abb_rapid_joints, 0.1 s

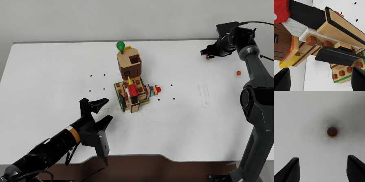R joints -4 130 -110 8 51 -20, 538 -334 111, 41 6 -91, 18 -98 1, 47. L joints -32 61 -19 29 -17 41, 245 107 210, 69 -61 -38, -54 -8 -84, 65. Camera -1 4 850, 44 0 -90, -2 -100 -1
T_ROB_R: MoveAbsJ [-3.8,129.6,-109.7,7.9,50.7,-19.6], vmax, fine, tool0;
T_ROB_R: g_MoveTo 46.6;
T_ROB_L: MoveAbsJ [-31.9,60.7,-19.0,29.1,-17.3,41.3], vmax, fine, tool0;
T_ROB_L: g_MoveTo 64.6;

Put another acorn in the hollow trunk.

T_ROB_R: MoveAbsJ [-5.4,133.3,-112.1,9.2,48.7,-22.1], vmax, fine, tool0;
T_ROB_R: g_MoveTo 47.5;
T_ROB_L: g_MoveTo 64.8;
